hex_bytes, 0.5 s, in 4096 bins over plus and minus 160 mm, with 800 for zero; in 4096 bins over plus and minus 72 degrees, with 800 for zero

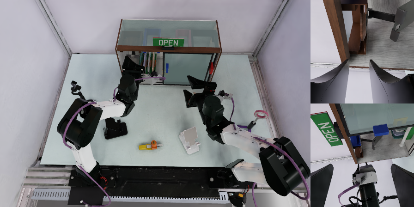R 131 724 521, -17 9 98, -10 99 -11, 86. L -139 711 653, 7 -7 99, -1 100 7, 30. Camera 955, -2 86 51, 100 2 0

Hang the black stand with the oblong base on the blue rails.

8008008008008008000127C39417386728C18D067B
